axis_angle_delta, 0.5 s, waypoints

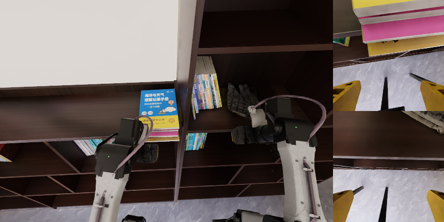R 278 -257 31, 49 1 -87, 3 -100 0, 94. L 236 170 27, 51 -11 -85, -15 -99 4, 74. Camera -69 74 597, 66 -1 -75, -4 -100 -3

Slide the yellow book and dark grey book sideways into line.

right position: 0.0 0.0 0.0
left position: 1.7 -6.0 -0.7; rotation: 0.26 0.69 0.68 10.6; gripper: 7.5
